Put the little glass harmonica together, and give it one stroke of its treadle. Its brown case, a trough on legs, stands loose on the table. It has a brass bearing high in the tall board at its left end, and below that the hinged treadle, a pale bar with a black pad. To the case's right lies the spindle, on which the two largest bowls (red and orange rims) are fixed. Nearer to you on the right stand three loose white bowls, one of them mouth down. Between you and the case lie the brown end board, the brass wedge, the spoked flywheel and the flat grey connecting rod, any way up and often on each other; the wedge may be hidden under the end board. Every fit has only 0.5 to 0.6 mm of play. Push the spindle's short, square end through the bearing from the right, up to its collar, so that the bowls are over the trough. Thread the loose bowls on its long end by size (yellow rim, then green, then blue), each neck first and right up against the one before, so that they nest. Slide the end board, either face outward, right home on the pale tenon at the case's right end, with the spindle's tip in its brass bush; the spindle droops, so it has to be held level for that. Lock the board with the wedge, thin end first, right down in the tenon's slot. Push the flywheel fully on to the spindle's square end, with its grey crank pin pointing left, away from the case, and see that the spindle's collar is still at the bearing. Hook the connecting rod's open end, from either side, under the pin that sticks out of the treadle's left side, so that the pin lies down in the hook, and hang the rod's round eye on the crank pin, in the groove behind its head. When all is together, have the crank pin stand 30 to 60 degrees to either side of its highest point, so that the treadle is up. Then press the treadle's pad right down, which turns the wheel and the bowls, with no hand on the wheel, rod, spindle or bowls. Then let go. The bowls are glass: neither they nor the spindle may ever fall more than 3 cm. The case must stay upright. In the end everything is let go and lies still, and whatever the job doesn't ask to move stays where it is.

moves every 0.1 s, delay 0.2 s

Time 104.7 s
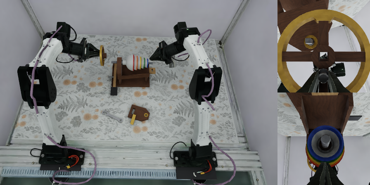C560 R514692410421561500503503400000 L456685411588545516499469595012

hold
L499502501
L499502501
L499502501
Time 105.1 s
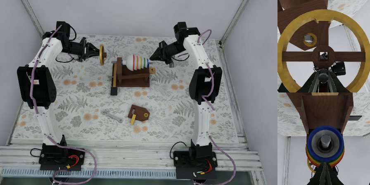C560 R514692410421561500503503400000 L456684411588545516499468595012

L499502501
L499502501
R498500500 L501508497499495503490
R496501499500501499500 L504514492498491505490
R496501499 L504514492498491505490
R495501498 L504516493497490506490
R494501497 L502517500498490506490
R493500496 L500524500497488507490
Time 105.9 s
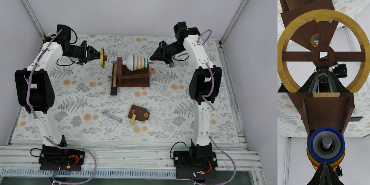C560 R514693410421562500502503400000 L458685407586547520496468595012

R494500496 L499523501496490506490
R494499496 L501519502497491506490
R494499496 L501516504498491505490
R494499496 L501517502498492505490
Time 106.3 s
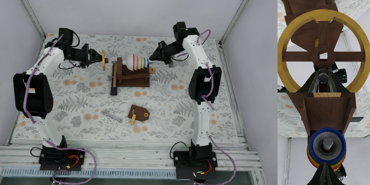C560 R514693410421562500502503400000 L459688405583551524491470595012

R493499495 L503516502498493504490
R492499495 L505514504499494504490
R493498496 L503513505499495503490
R494497496 L500512504499495503490
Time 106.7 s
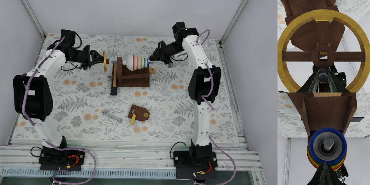C560 R513694410422562500502502400000 L460689404581553526489470595012

R496496496 L497512504499495502490
R496496496 L496512504499495503490
R496496496 L496512504499496502490
R496496496 L496512504499496502490
